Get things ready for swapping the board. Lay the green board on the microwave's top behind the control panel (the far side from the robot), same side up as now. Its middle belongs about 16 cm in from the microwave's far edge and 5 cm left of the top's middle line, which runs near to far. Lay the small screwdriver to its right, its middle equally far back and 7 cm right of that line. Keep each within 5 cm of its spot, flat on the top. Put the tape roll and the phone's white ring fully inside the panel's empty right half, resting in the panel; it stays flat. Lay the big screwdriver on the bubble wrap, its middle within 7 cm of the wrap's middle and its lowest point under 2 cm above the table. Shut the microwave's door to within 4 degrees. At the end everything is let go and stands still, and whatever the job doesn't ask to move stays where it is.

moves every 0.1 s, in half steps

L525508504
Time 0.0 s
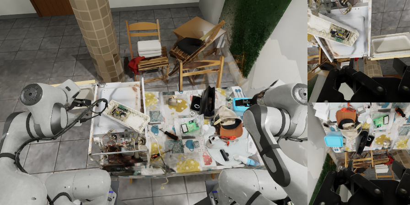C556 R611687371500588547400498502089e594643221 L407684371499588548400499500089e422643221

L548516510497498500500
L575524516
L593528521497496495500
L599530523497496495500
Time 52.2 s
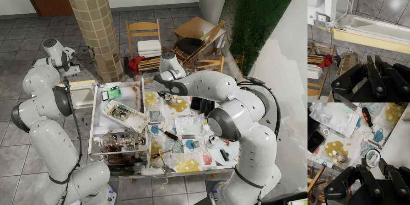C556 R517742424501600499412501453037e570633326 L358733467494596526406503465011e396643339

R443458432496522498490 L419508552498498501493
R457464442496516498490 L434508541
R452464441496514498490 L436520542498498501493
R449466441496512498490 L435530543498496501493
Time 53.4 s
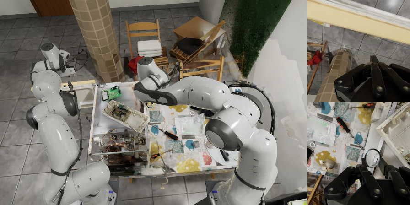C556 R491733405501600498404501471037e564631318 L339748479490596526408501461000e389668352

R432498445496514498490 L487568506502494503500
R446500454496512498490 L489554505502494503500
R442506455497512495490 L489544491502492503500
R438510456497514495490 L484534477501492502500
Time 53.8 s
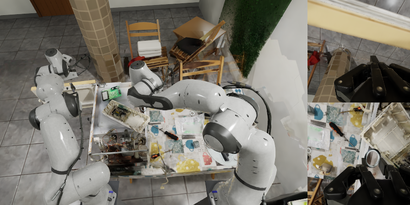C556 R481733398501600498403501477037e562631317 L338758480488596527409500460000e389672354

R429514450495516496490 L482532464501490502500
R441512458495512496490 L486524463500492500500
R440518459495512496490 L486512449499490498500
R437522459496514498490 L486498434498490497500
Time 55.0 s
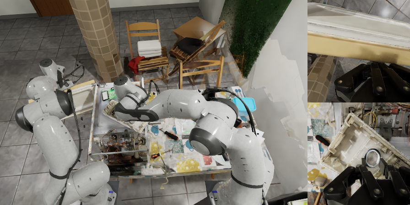C556 R464748385504600496401503490037e550640319 L329763456483597519419497441000e388655345

R493526497 L523490369492468489500
R495524496 L528490373495470489500
R497516495 L537488374495470489500
R497510495 L544488374496470488500
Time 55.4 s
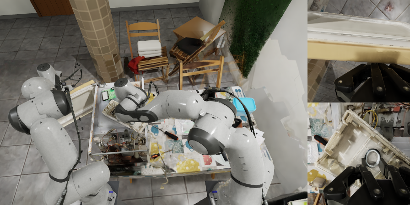C556 R463751386504600496401503490037e550641319 L330763443484598514426497432000e390648340

R497506495 L549488381496470488500
R497504495 L557486382498470490500
R497504495 L563486383496470491500
R497504495 L566486388496472491500
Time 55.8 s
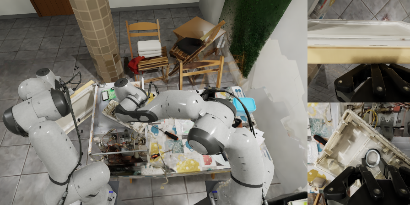C556 R463751386504600496401503490037e550641319 L335763428486599509437498423000e394639334

R498504494500500503514 L573486391498472490500
R501502494498500501512 L577486393498472490500
R502502496498500501512 L576486399498472490500
R503498498498500501506 L581486402498472490500
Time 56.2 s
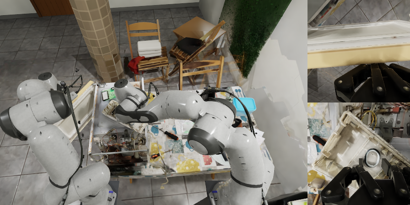C556 R463752385503600496401503490049e550641319 L343763416488599505446497416000e399632328

L586486406500472490500
L586488411500474490500
R502484499 L591488414500474490500
R500472500 L597488418500474490500
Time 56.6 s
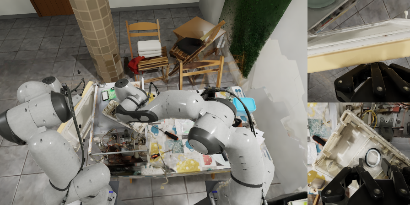C556 R463752385503600496400502491048e550641320 L354763405491600502456498410000e403627322

R500462500 L594486425500474490500
R500442500 L599486429500474490500
R502426499 L600486433500474490500
R505420497 L596486438501474492500
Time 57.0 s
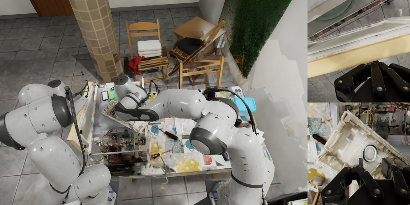C556 R462746386501600497400501491048e551639319 L366763398494600500467498406000e407623316

R530418501495494496500 L585486448501478492500
R552422505495490496500 L574486456503480493500
R573424510492484496500 L567486463503482493500
R588434512492478496500 L554488469503484493500
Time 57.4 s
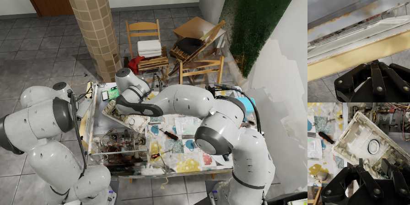C556 R467735389501600497401501488048e556635317 L376763393497600499474498403000e411621312

R598444507491476497500 L548488474504488495500
R600452503489474498500 L543488477502490496500
R579464494489480498500 L533488482502492496500
R578468492490480500500 L532488483502492496500
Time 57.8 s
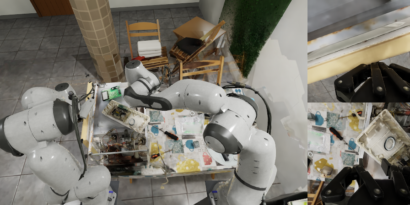C556 R480729394503600496402502479048e562631316 L380763391498600498477498403000e412620310

R579470491488478501500 L533490484502492496500
R590468493487474499500 L535490483502490496500
R574472490488480501500 L533490484502492496500
R575486492487478502500 L527490486502494496500
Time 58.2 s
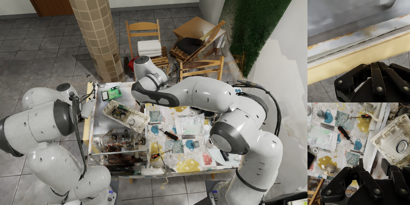C556 R491727396505600494405503470048e567628315 L382763391498600498479498402000e412620309

R576504493487474502500 L521490485502494496500
R585516497485472503500 L518490487502494496500
R566512493488478504500 L515488487502494496500
R558526496488476504506 L505476487503496498500
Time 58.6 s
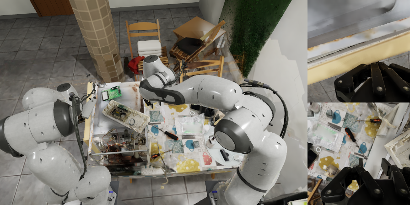C556 R502730398507599490408502460048e571626315 L383763390499600498480498402000e413620309

R551538496489472505506 L494462487
R550554499489468505500 L482452488
R537544501492476506500 L482460488
R531554505492476506500 L483458485502508499500
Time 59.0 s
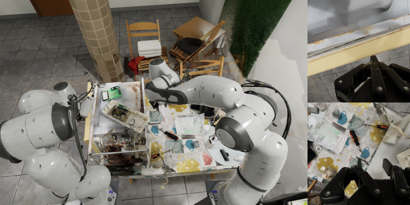C556 R510736397508599487414501450054e572626316 L382758391498600501481500402000e413618305

R525564507492476506500 L485456486503520500500
R527578511492474506500 L485452486506528501500
R520564511492480506500 L489460484503524500500
R518570512492480506500 L490456482503526500500
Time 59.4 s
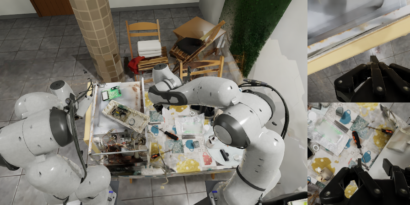C556 R515747398509598485420498440054e571628319 L380752391497600505471504404000e415617299

R516574513493478505500 L491454484504530502500
R516584513493478505500 L491448484506532501500
R511566512495482506500 L493458483504526502500
R512570514493482505500 L495454482506526501500
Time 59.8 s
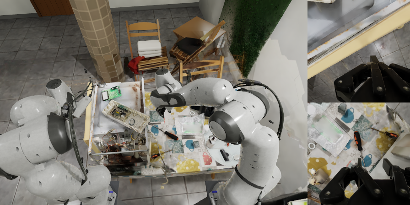C556 R518759398510598483425496434054e570632324 L379745391496600509459507409000e416616293

R515574514495480503500 L496452481506530501500
R517584515495478503500 L495446482506534501500
R512568514495480503500 L497456482503526500500
R515572514495480503500 L500452483504526499500
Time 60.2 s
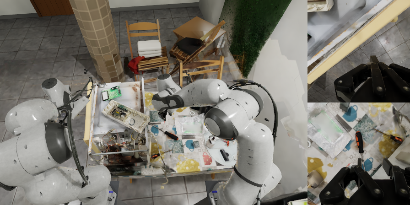C556 R521770398510598481431493428054e568636329 L378738390496599513447509416000e418615286

R516576516497478502500 L503448481506528501500
R519586516497476502500 L503442481506532501500
R513570515497480502500 L503454481504526499500
R512574511497482502500 L505456479504526499517
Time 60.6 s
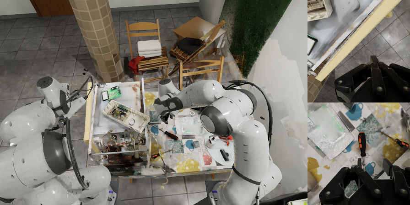C556 R524780399511597480436492423054e567640333 L378732390496598517437511423000e419615280

R511578509497484502500 L506460481504530499517
R511588509497484502500 L506460481507534500515
R510570510498486501500 L506468484504526499506
R509576509498490501500 L506466481504526499518
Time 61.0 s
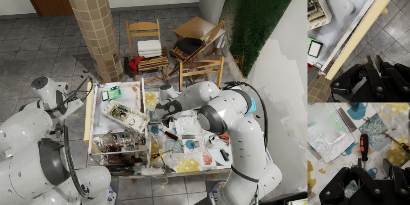C556 R526792397512597479441490420054e565646338 L378725388497598522426512433018e420616273

R507580507498492501500 L508462480506530501518
R507588507 L508456480507534500517
R506572508 L506466481506528498508
R506578508 L507456478507532500518
